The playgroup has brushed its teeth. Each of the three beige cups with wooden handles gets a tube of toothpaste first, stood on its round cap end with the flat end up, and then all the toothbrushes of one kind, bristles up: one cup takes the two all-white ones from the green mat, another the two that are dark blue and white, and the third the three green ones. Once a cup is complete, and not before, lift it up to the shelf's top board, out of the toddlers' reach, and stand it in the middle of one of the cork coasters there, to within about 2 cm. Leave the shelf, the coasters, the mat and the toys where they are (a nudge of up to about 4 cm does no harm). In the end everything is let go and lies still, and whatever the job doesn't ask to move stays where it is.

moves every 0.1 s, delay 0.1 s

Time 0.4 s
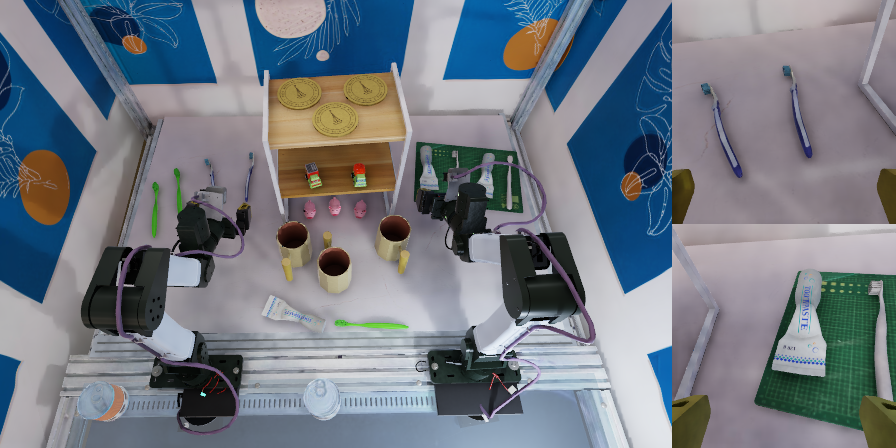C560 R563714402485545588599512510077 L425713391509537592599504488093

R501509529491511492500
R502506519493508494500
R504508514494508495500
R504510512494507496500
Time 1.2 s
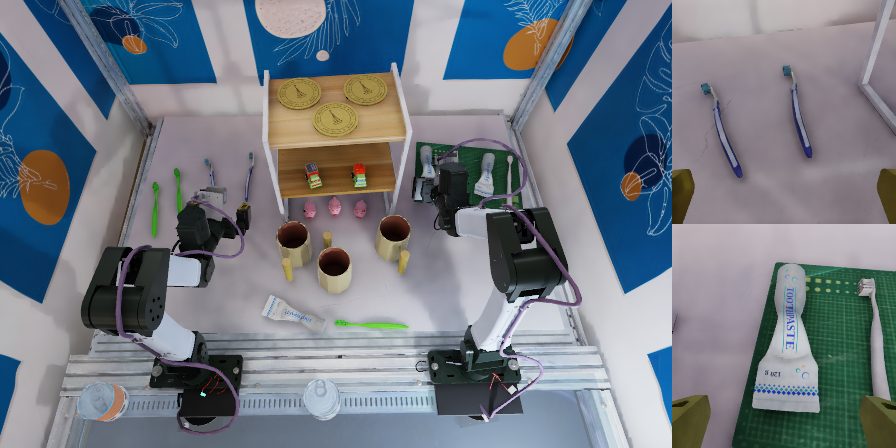C560 R563719412499555583600502500077 L425713391509537592599504488093

R500504509499504499500
R500505509499504499500
R500507509499503499500
R500504509499503499500
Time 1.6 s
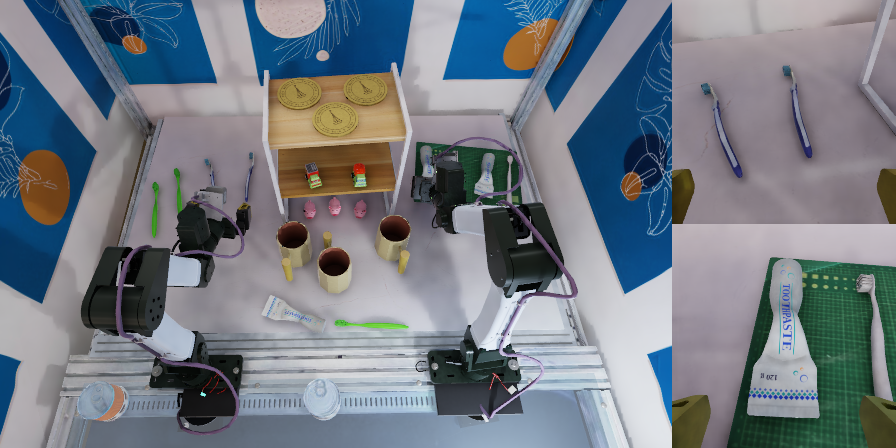C560 R563722414501557582600501498077 L425713391509537592599504488093

R500501508
R500497507
R500497506
R499498505
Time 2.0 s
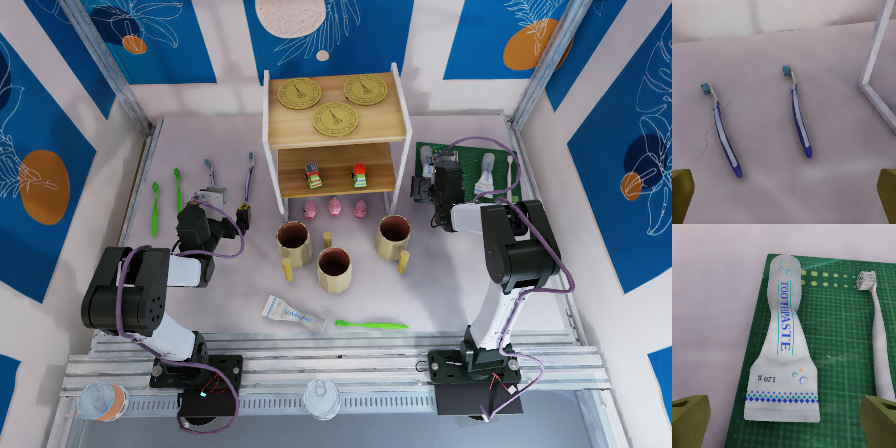C560 R563722414502557582600500498077 L425713391509537592599504488093

R499498505
R499499504
hold
R501502500
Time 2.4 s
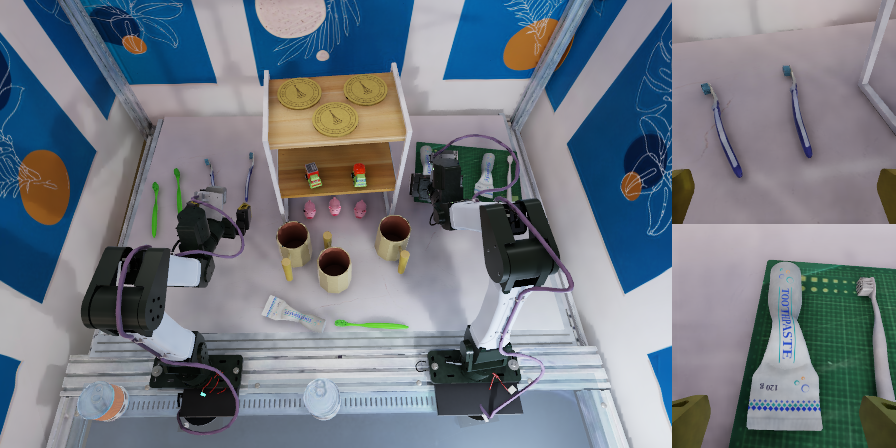C560 R563722416503557582600500496077 L425713391509537592599504488093

hold
hold
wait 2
R500512508
R501526515
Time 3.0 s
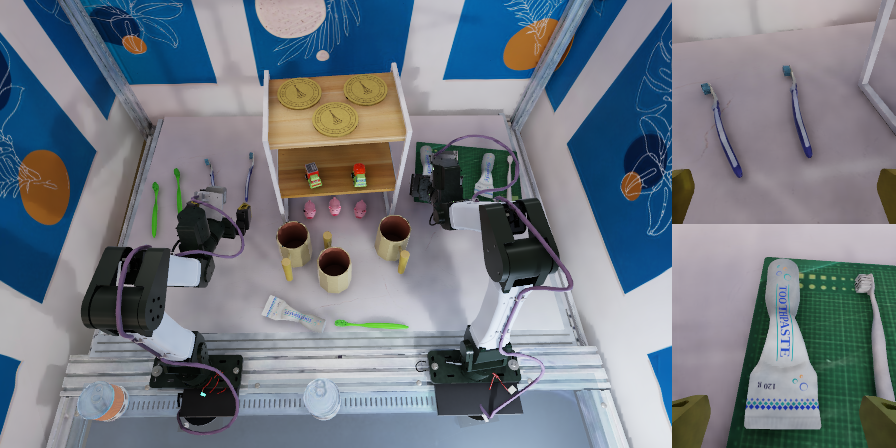C560 R563723416503558582600500496077 L425713391509537592599504488093

R501525515
R502517514503499501500
R502505517506499501500
R501499520508499502500
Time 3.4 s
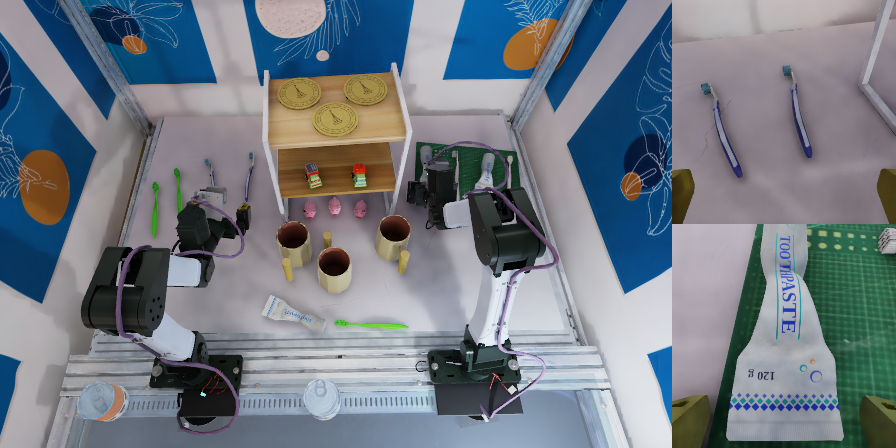C560 R563734418504562578600499496077 L425713391509537592599504488093

R501501518507499501500
R502501511506499501500
R502500508506499501500
R502501505505499501500
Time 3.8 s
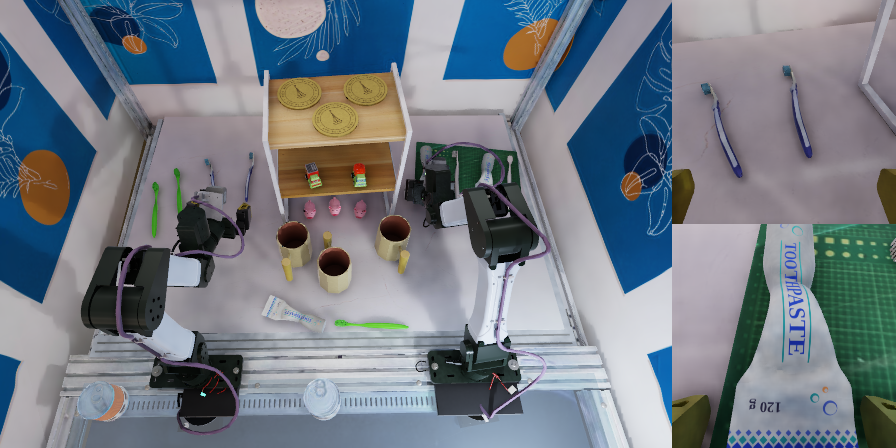C560 R562736421504560580600499496077 L425713391509537592599504488093

R502503503504499501500
R503503501502499501466
R503503500502499501466
R502503499501499501483
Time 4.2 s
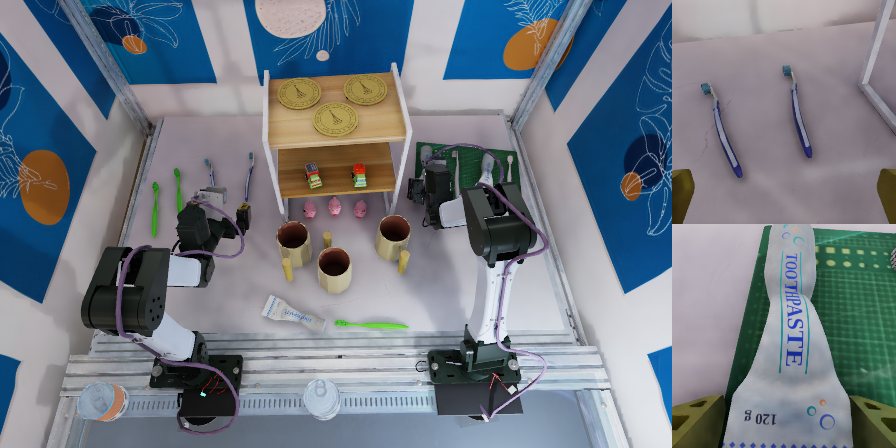C560 R562736422503558582600500496052 L425713391509537592599504488093

R503503499501499501492
R503503499501499501492
R503503498501499501492
R503491499
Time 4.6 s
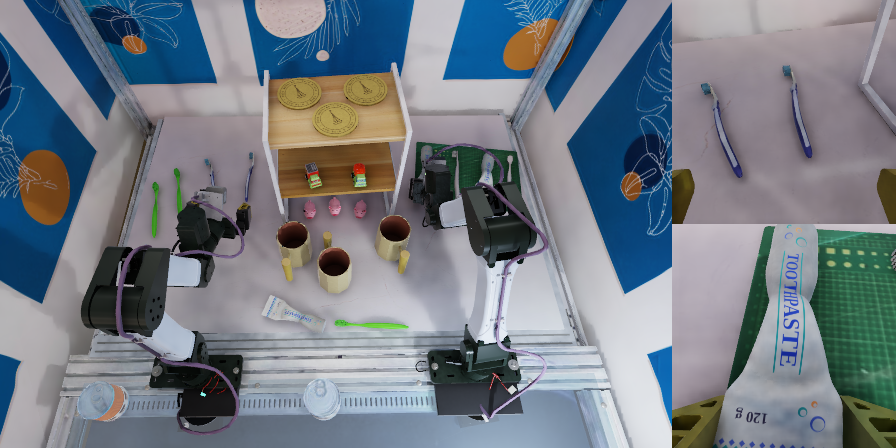C560 R562736422503557582600500496052 L425713391509537592599504488093

R503479500
R502468496496502506490
R503457491492505512490
R501450484490508518490
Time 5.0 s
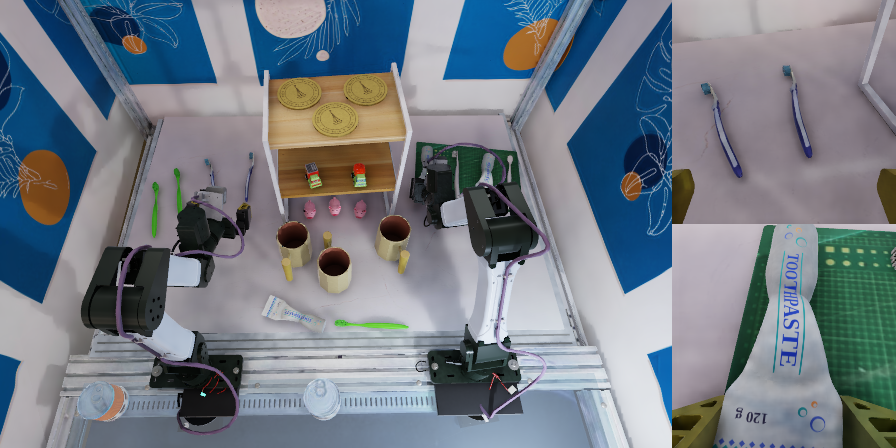C560 R563734421502561579600503494051 L425713391509537592599504488093

R499448480491509522490
R496451472490509524490
R495455465488509524490
R494455458487510523490
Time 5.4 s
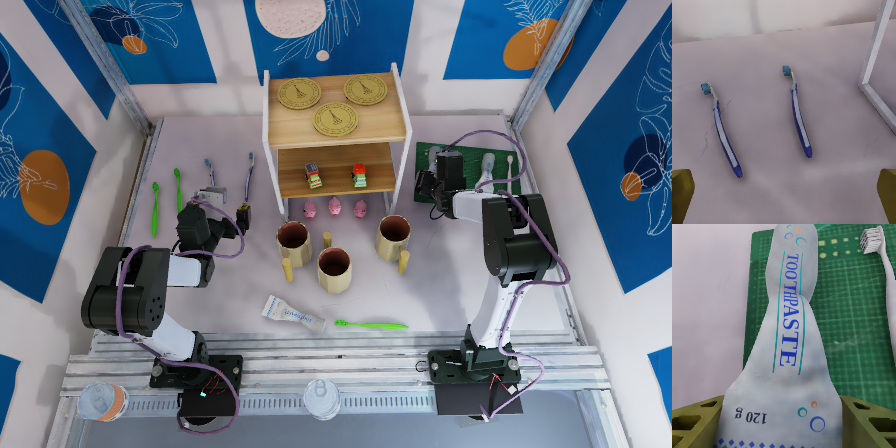C560 R564723414497570572596522483051 L425713391509537592599504488093

R493453453486511522490
R491450447485511521490
R490449443483512519490
R487448439481513518490
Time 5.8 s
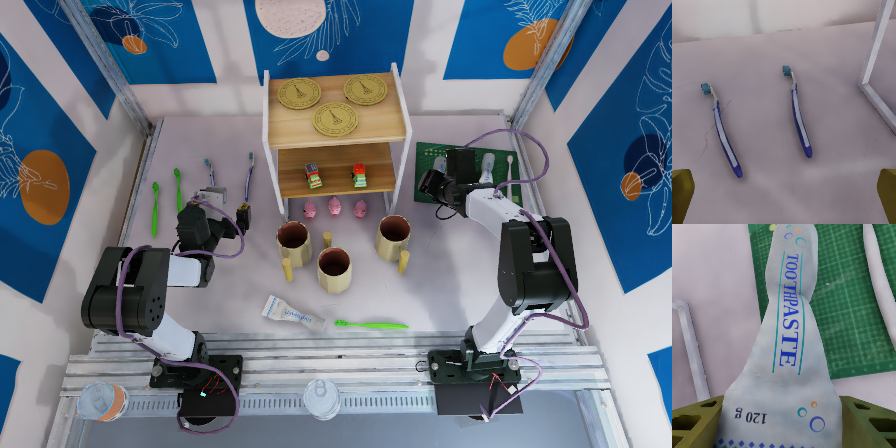C560 R563710399490579560586537466051 L425713391509537592599504488093

R483449435480513517490
R479451431478513516490
R473453427477512515490
R469454427475512514490
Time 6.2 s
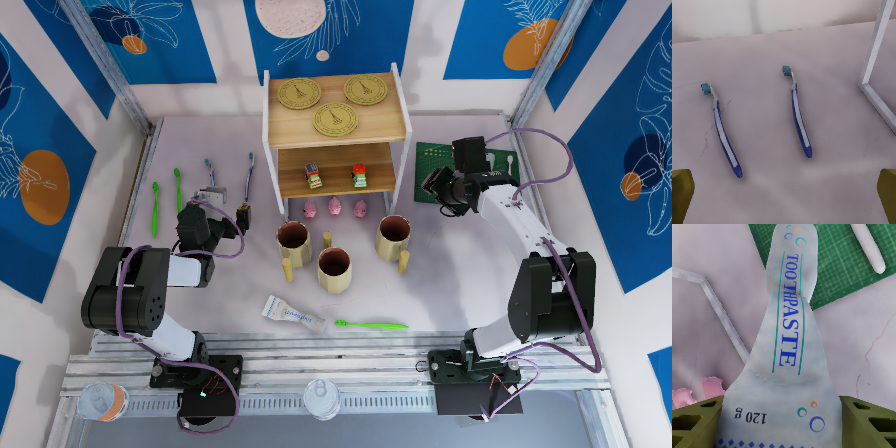C560 R558698386485586549576541450051 L425713391509537592599504488093

R468455426475512514490
R465457430474512514490
R464460431473513514490
R464465440474512513490
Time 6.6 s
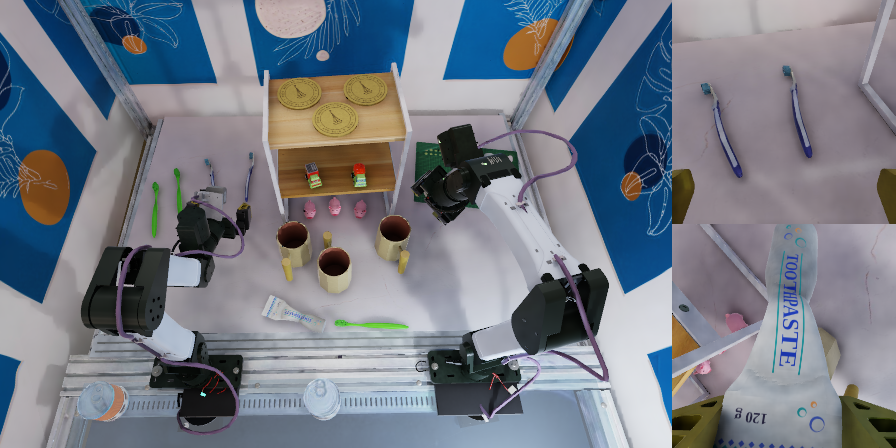C560 R546685372477591533565540435051 L425713391509537592599504488093

R465473447475511511490
R470482455476509509490
R468487460476508508490
R466486463477508508490
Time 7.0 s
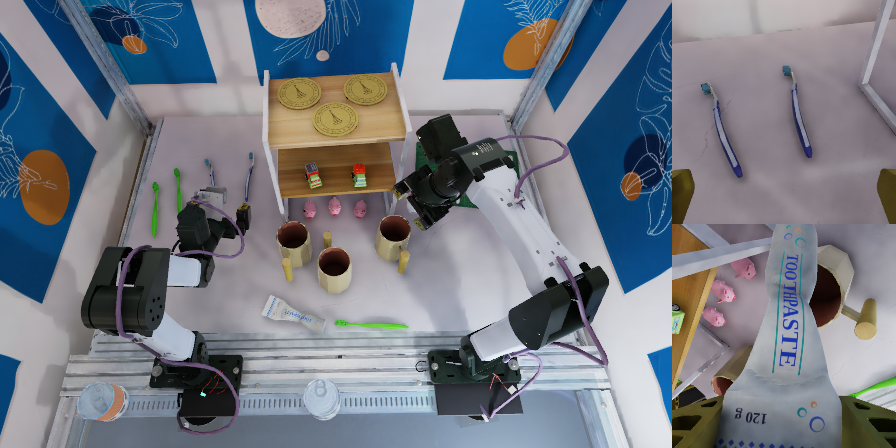C560 R534678364469593519555534424051 L425713391509537592599504488093

R465485466478507508490
R463486467478507508490
R463487468478507507490
R462487468478506507490
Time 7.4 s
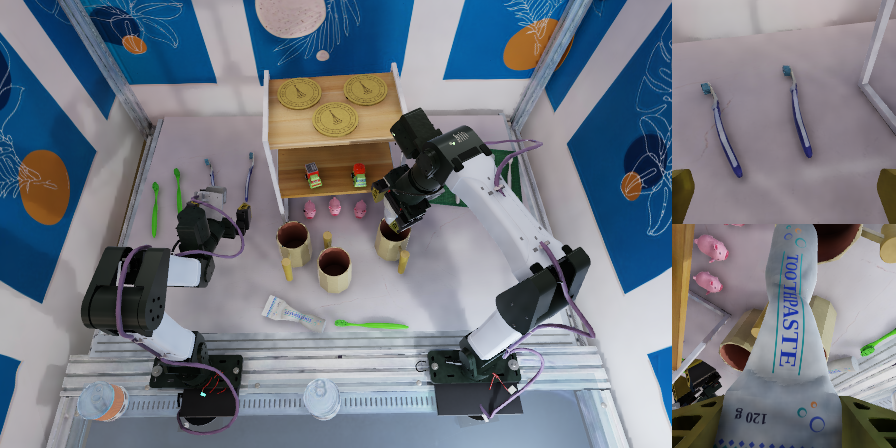C560 R520675360461592507548527416051 L425713391509537592599504488093

R461488468478506507490
R464488469478505507490
R468489470480505506490
R475489472482504505490
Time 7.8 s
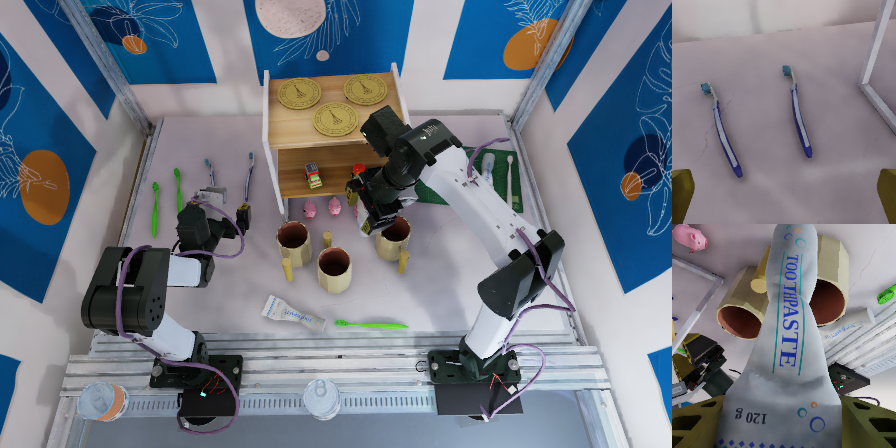C560 R506674357454589496542518411051 L425713391509537592599504488093

R480489473483503504490
R485489475485502504490
R488490475486501503490
R491491476488501502490
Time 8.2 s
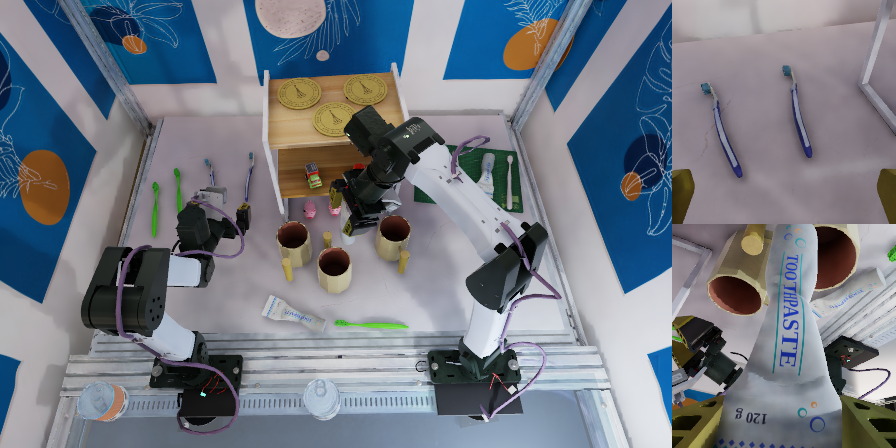C560 R499673355450586489539511408051 L425713391509537592599504488093

R492490477489500502490
R494490478490500501490
R494490479490500502490
R494491479490500501490
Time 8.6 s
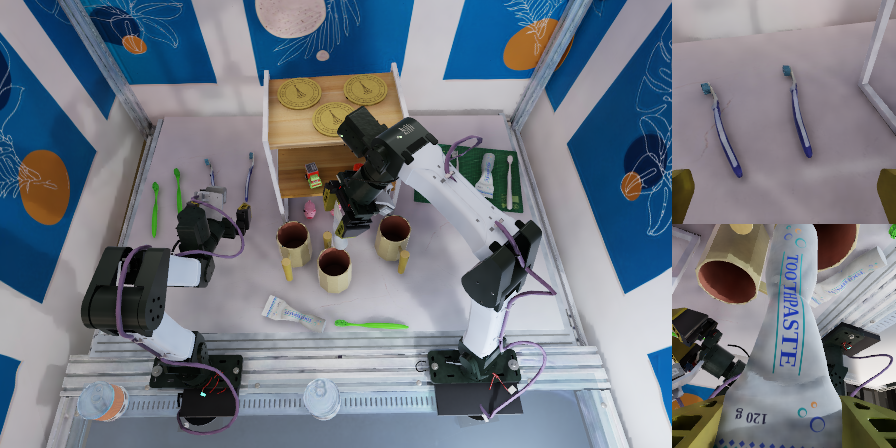C560 R496673354448584486537508407051 L425713391509537592599504488093

R495491480491499501490
R498491481492499501490
R501492481493499500490
R503492482494499500490
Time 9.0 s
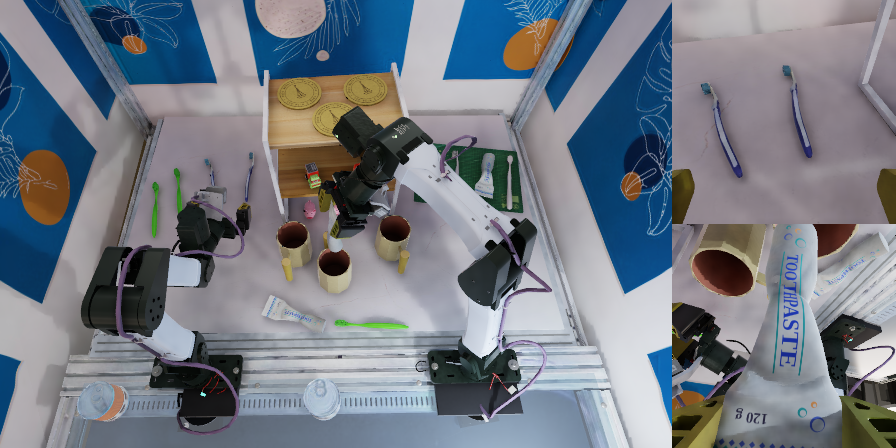C560 R494673353447583484536506407051 L425713391509537592599504488093

R503492482494498500490
R503492482494498500490
R504492483495498500490
R504494486496499499490
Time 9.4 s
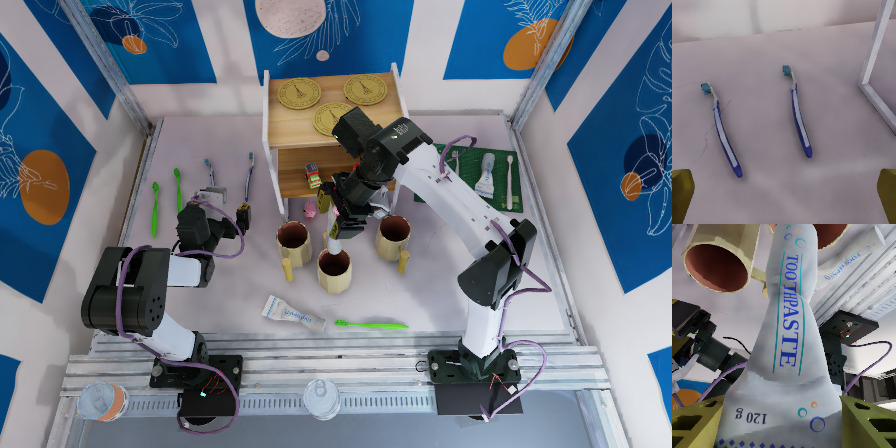C560 R494672351446582481537503407051 L425713391509537592599504488093

R504496491
R504495495
R503496498
R502496499
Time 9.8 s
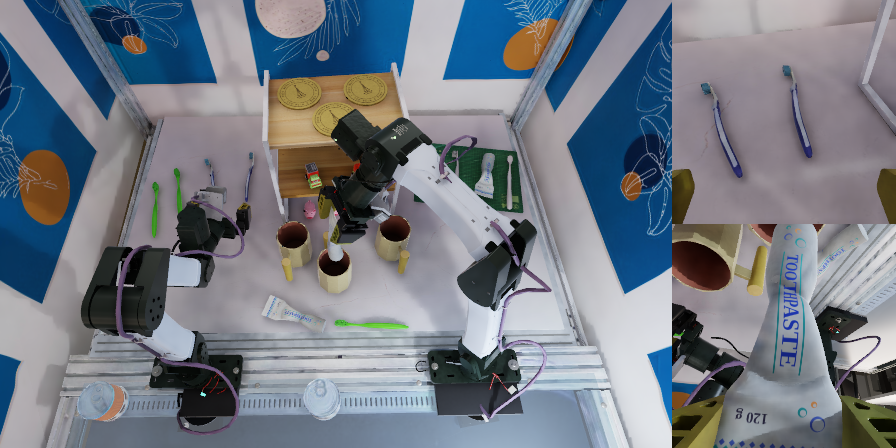C560 R494672349448582478538500407051 L425713391509537592599504488093

R501497500
R501497500
R501497500
R501497500
R501497500
hold
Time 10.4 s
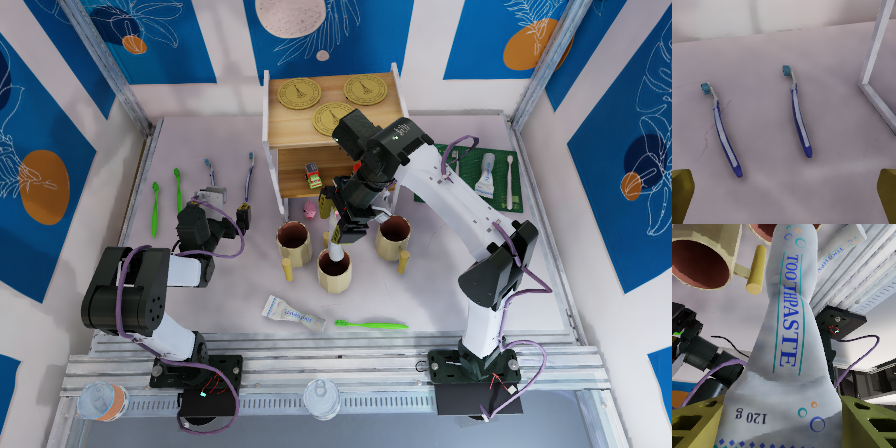C560 R495671349447582479538501407051 L425713391509537592599504488093

hold
R500501502
R500502502
R500501501
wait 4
R492502503506500503490
R484503504512500506490
R484515505512500506490
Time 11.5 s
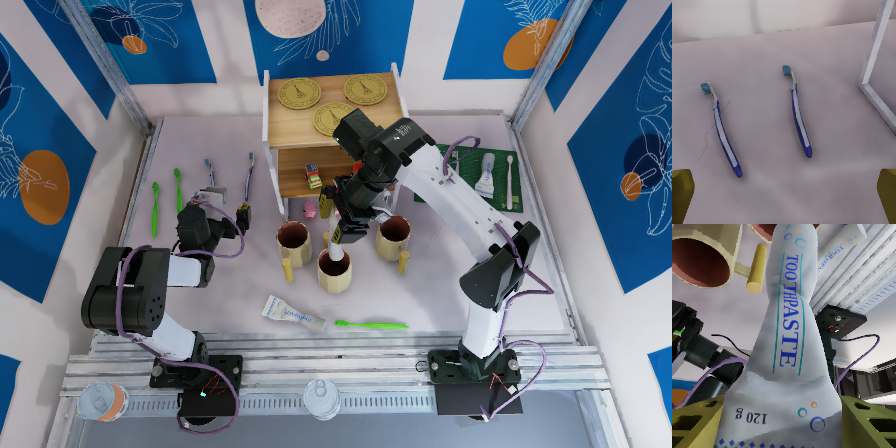C560 R494671348446582480538503407051 L425713391509537592599504488093

R485524508510500506490
R488536512508500504490
R490543513507500503490
R491537512507500503490
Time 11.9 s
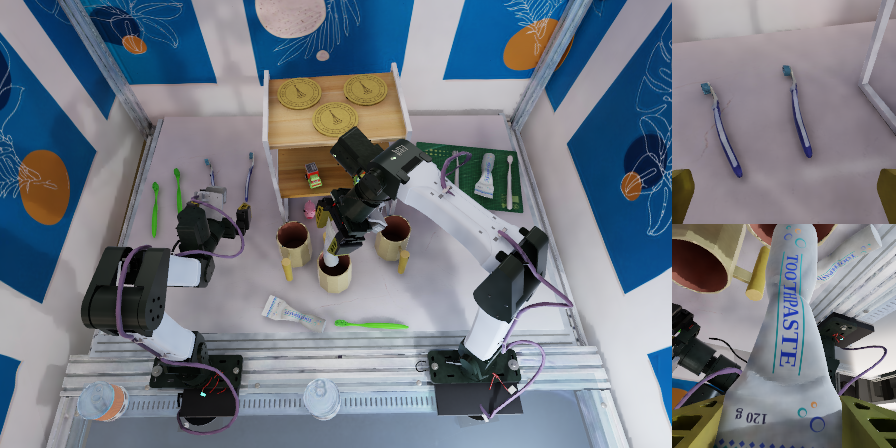C560 R493682347445582482538506408051 L425713391509537592599504488093

R494535512507500504490
R497533512507500504490
R500533511506500503490
R502536510505500502490
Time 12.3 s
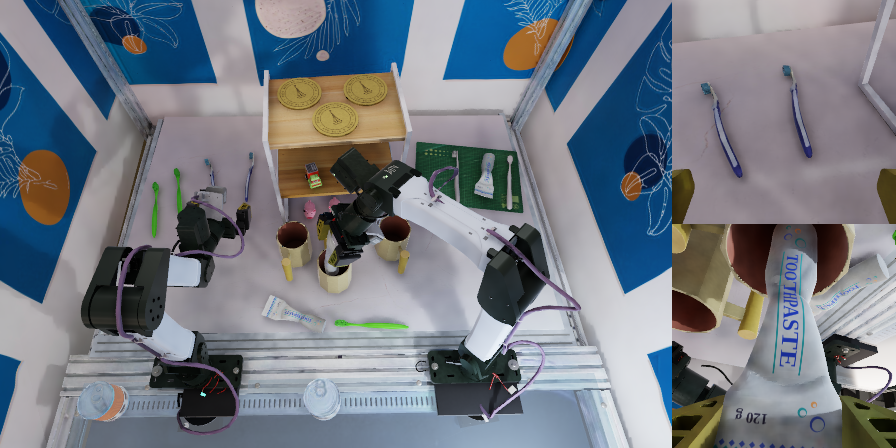C560 R493694346446582482538505408051 L425713391509537592599504488093

R503538511505500502490
R504534510504500502490
R503527510504499502490
R501518509505499502490
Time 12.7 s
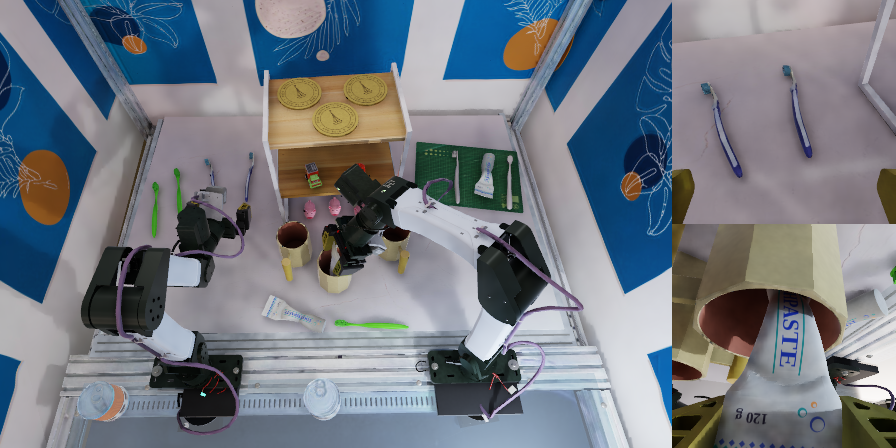C560 R496705347446582482537504407051 L425713391509537592599504488093

R501515507504498501490
R501512505503498500517
R501510505503498500517
R501509505503498500512
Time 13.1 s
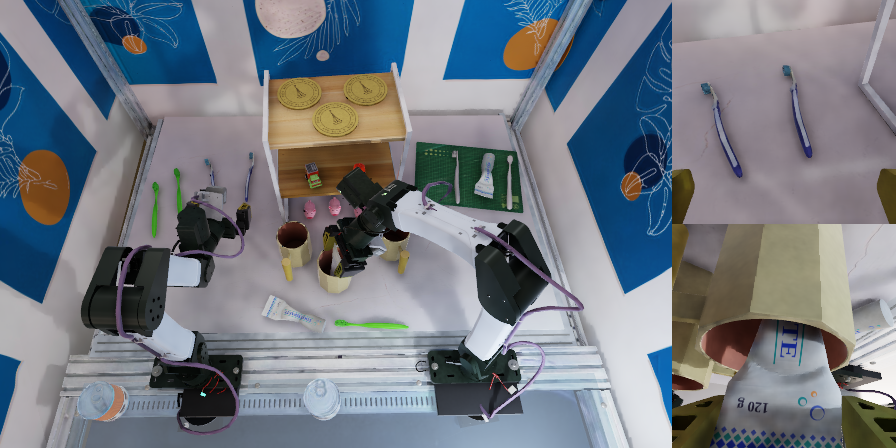C560 R495706347446582483537505407067 L425713391509537592599504488093

R501510504
R502510504
R502510504
R508496505 L490501507494498499460
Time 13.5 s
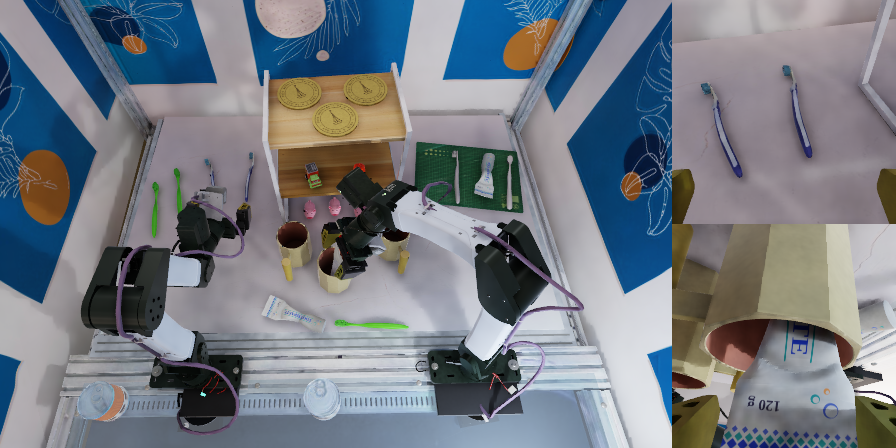C560 R495707348445582484538507408067 L425713391509537592599504488093

R514480506 L481503515488496499460
R514477504 L479501517488495499464
R518466503503495498500 L476498521486495498485
R522460499505490496500 L474505519481495497492
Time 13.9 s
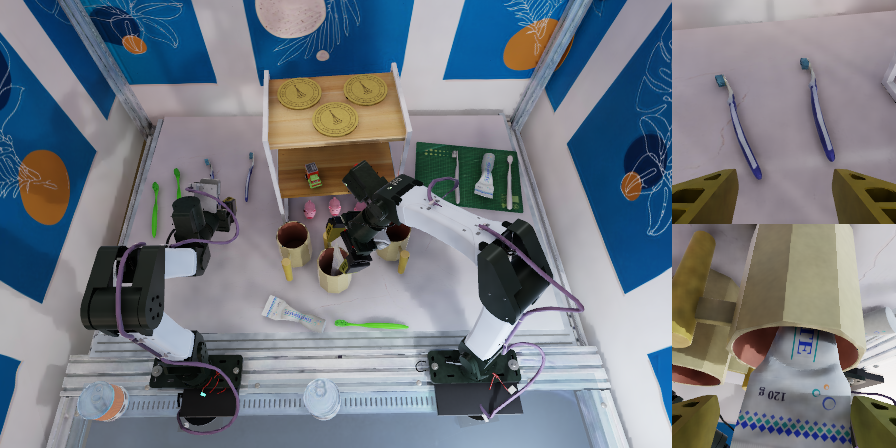C560 R499703351445582485538509408067 L419713396504545589600503494039

R519466496505490496500 L479507514483497498500
R527472494507487494500 L477510514480496497500
R536481490508483491500 L476515512476496496500
R545485492510480489500 L469514517474495496500
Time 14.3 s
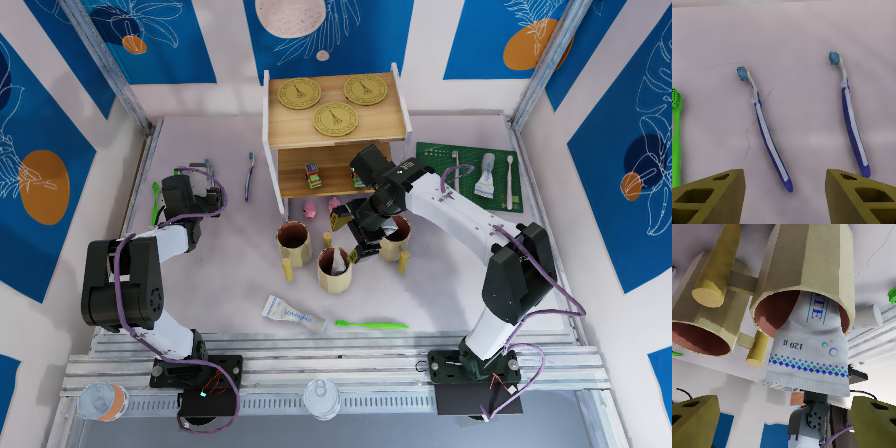C560 R504695352449585486549515414067 L411713403499559580600501500039

R550486494513478489500 L465510516473494496500
R552491494513476489500 L466513511472495496500
R553494495513475488500 L468516507470495495500
R552498497513474488500 L469518503469495495500
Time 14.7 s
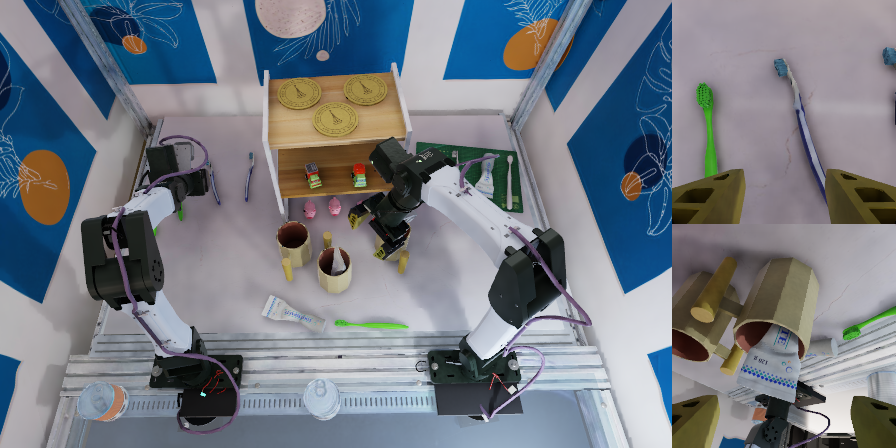C560 R517693354458590488565521427067 L399713413495575566600499509039

R552500499512474487500 L469518501469495495500
R551502501511473487500 L471519497469494495500
R551505502510473487500 L472519493469494496500
R550506505510473487500 L476522489470494496500
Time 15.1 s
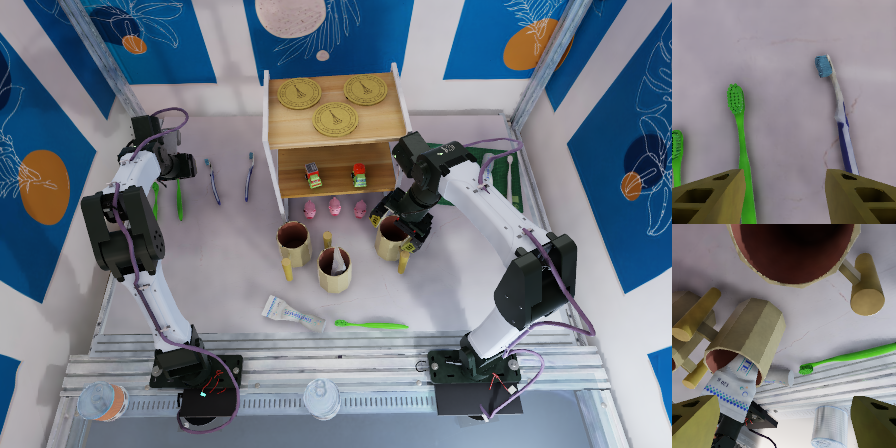C560 R531693357468594493581524447067 L389715420495588547599497516039

R549506507509472487500 L478523487471494496500
R547506510509472486500 L483524484474494496500
R546506512508472486500 L487524482476494497500
R544506516507472486500 L492522479479495497500
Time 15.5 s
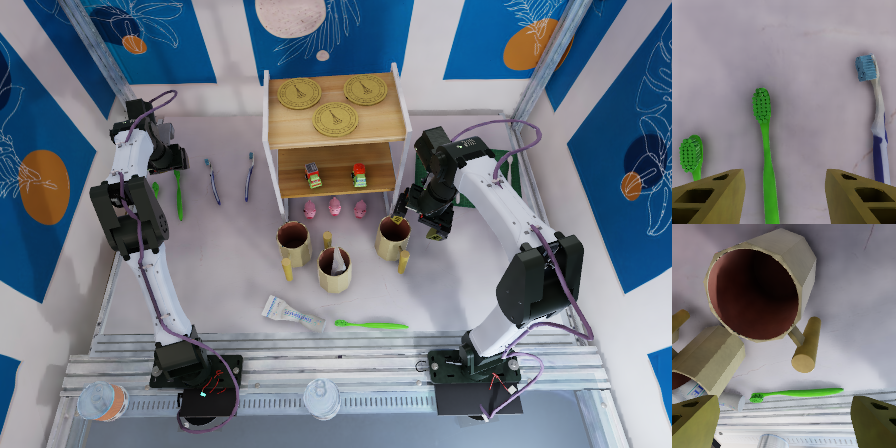C560 R544695363478598499593521470067 L383720423496595530598498520039

R544507520507472486500 L494519481482495498500
R531506515504478489500 L496514481486496498500
R529507519504479489500 L496510482489497499500
R530506524506478490500 L497507484492497499500
